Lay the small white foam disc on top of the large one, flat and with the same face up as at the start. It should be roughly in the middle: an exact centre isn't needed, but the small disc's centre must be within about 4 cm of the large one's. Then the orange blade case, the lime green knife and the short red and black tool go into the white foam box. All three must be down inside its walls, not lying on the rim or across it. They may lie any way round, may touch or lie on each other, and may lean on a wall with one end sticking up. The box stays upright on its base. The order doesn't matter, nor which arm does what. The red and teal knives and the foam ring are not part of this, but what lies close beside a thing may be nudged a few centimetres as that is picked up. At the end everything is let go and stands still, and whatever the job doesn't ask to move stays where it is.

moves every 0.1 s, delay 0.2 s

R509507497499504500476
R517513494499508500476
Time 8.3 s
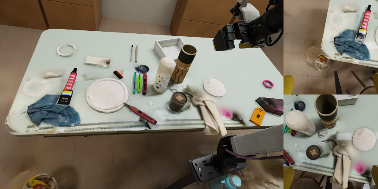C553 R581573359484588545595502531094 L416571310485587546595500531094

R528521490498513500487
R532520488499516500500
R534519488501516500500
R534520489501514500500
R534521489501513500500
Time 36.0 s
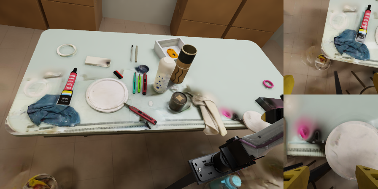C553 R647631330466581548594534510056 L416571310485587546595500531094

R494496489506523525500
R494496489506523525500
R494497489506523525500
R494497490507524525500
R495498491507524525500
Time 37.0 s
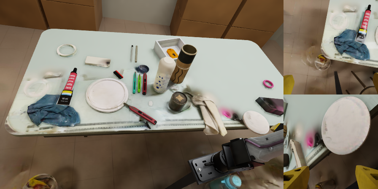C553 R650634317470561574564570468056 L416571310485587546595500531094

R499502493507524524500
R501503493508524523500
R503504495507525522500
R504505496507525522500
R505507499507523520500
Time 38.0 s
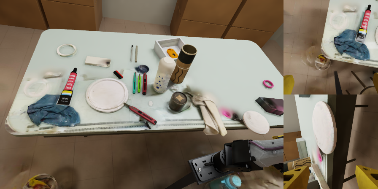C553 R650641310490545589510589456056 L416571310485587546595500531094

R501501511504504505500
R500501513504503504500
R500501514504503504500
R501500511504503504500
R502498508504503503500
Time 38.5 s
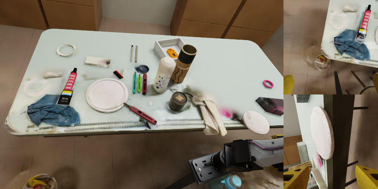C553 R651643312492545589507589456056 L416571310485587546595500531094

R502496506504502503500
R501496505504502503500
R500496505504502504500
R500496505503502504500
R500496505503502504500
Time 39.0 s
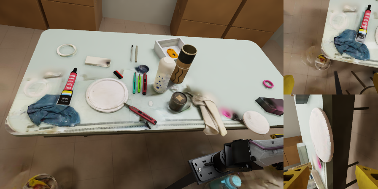C553 R651644313493545589507589456056 L416571310485587546595500531094

R500495505504502503500
R500495505504502503500
R499495505504501503500
R499495505504501503500
R499495505504502503500
R499495505504502503500
R499495505504501503500
R500495505504501503500
R500495505504501503500
R500495505503501503500
R500495505504501503500
R500495505504502503500
R500495505503501503500
R500495505504501503500
R500495505504501503500
R500495505504502503500
R500495505504502503500
R500495505504501503500
R500495505503501503500
R500498513503501503500
R501500521503501503500
R501501527504502503500
R503501529504503502500
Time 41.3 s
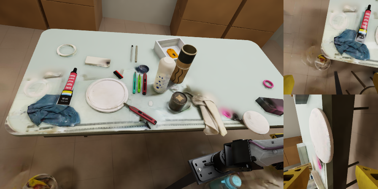C553 R651645315491545589506589456056 L416571310485587546595500531094

R506500526504504501500
R508499524503504500500
R509499522503504499500
R508499521504504499500
R507497515504504499500
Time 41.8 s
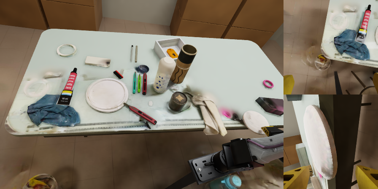C553 R649649323490545589504589455056 L416571310485587546595500531094

R508495510504503499500
R508491506504503499460
R506489505504502499460
R504490504503501499463
R502499501498499500478
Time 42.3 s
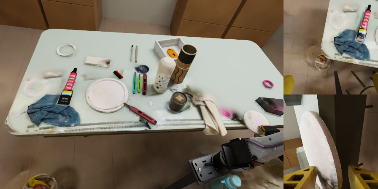C553 R651648328493540591503592460023 L416571310485587546595500531094

R500502499496499500480
R500502498495499500481
R500492498494498500481
R500482498494498500482
R500471498493498500490
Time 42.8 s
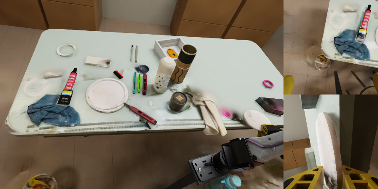C553 R651645329495536593503593464019 L416571310485587546595500531094

R499464497493498501484
R498462497493499502486
R497455499497499504487
R491452502499500505487
R487451504500500505490
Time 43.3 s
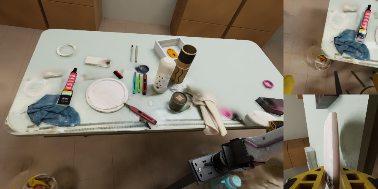C553 R652634328495542591507591459014 L416571310485587546595500531094

R475456508499498505490
R468460512499497504490
R462466514499496504490
R458472514499497504490
R455477514498497505490
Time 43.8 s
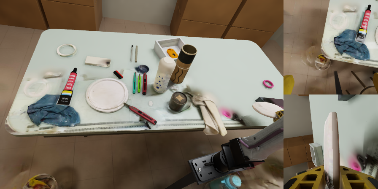C553 R645616330493544589511589457014 L416571310485587546595500531094

R455479513498497505490
R457479513498497505490
R458480512498498505490
R458481512497498505490
R459480511497499505490
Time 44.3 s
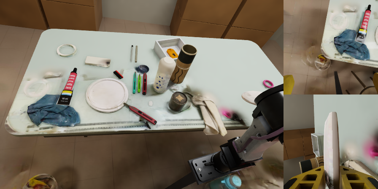C553 R628608336488547588516588455014 L416571310485587546595500531094

R460481511497499505490
R461482510497500505490
R461483510497500505490
R464482511497501504490
R467481511497501503490
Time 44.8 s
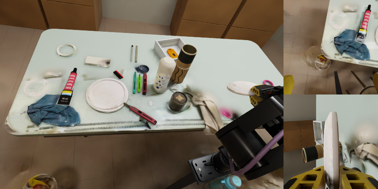C553 R610600340482550585519586454014 L416571310485587546595500531094

R470481512497503502490
R472480512499503502490
R473476514501503501490
R474472515503503501490
R474469516505503501490
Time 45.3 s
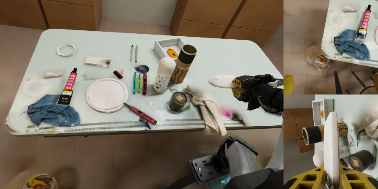C553 R591596343472554579523584451014 L416571310485587546595500531094

R474465517507503501490
R474463517509504502490
R472463518510504502490
R471464519510504503490
R470465520510504504490
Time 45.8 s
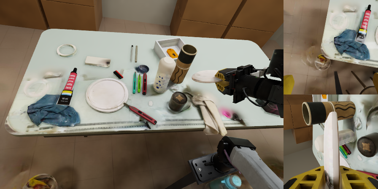C553 R574593344463556574527583451014 L416571310485587546595500531094

R469466521510504505490
R467466520511503505490
R464466519512502506490
R462468519512502507490
R461469518512501508490
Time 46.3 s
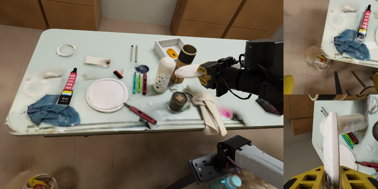C553 R560591346458557571532582453014 L416571310485587546595500531094

R460471518511501509490
R458472517511500510490
R456474516511501511490
R455476515511502511490
R456479514510503510490
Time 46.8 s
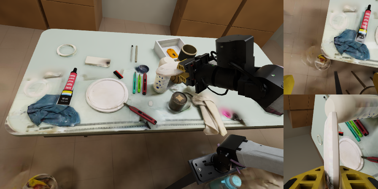C553 R543593348453556568535583456014 L416571310485587546595500531094

R457483515509504510490
R457487515508505509490
R457487515508505510490
R456488514508505510490
R456487515508505511490
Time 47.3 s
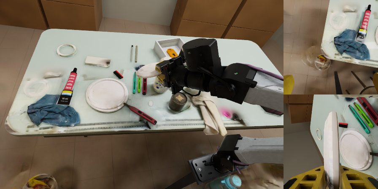C553 R525600350451556567538583459014 L416571310485587546595500531094

R455487515508505512490
R455489515508505512490
R455491515508505512490
R454492514507504511490
R454493514507504511490
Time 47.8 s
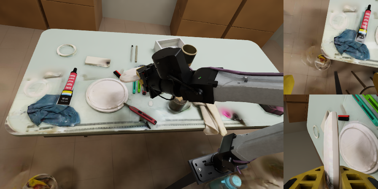C553 R511609351452556568538583459014 L416571310485587546595500531094

R454494514507504512490
R455497514507504512490
R458498513506503511490
R467490512506503511490
R472489510506503511490
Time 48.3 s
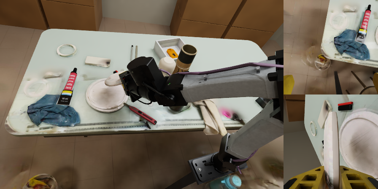C553 R498618353451555568538584460014 L416571310485587546595500531094

R475489510506503510490
R476494509505503509490
R479496507504503508490
R483490507504503509490
R485487506505503509490
